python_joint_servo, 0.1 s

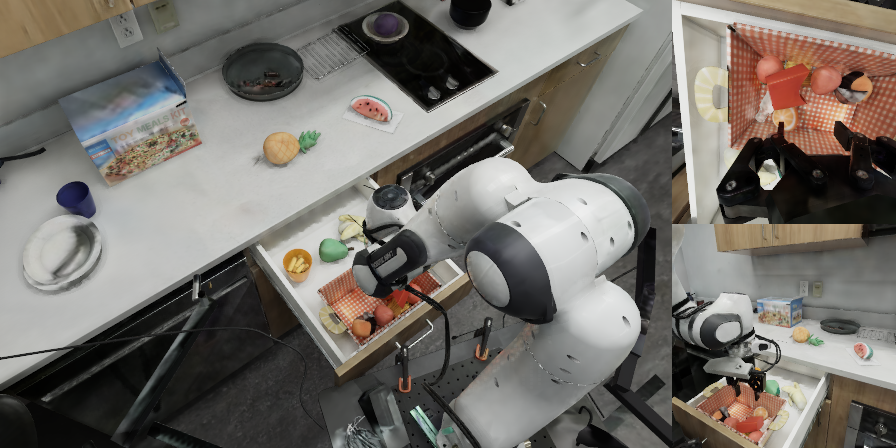R joints 12 4 -2 -156 -4 161 -14, 392 76 161, 1 -1 -100, -48 87 -1, 70. Camera -86 351 1239, 51 -17 -84, -32 -95 0
arm.servo_j([0.216, 0.071, -0.027, -2.728, -0.063, 2.803, -0.250])
arm.gripper.move(0.070)

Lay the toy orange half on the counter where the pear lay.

arm.servo_j([0.182, 0.137, -0.030, -2.655, -0.020, 2.795, -0.361])
